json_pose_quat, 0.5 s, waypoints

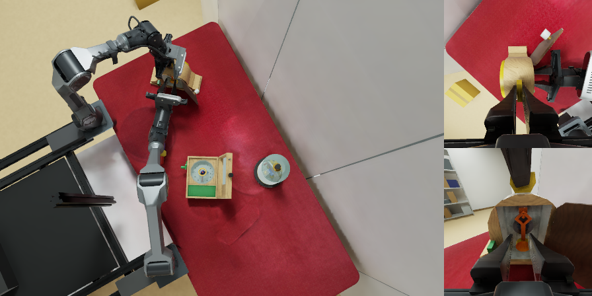R 331 295 77, 63 77 -12, 78 -63 0, 28. L 357 321 171, 13 -10 -99, -64 -77 -1, 9. Camera 283 -223 1397, 8 14 -99, 88 -48 0
{"right": {"position": [0.331, 0.295, 0.077], "rotation": [0.286, -0.676, -0.321, -0.599], "gripper": 0.028}, "left": {"position": [0.357, 0.321, 0.171], "rotation": [0.026, 0.936, -0.341, 0.080], "gripper": 0.009}}

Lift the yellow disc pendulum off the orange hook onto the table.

{"right": {"position": [0.341, 0.299, 0.079], "rotation": [0.281, -0.678, -0.317, -0.601], "gripper": 0.029}, "left": {"position": [0.356, 0.319, 0.171], "rotation": [0.029, 0.937, -0.339, 0.078], "gripper": 0.000}}
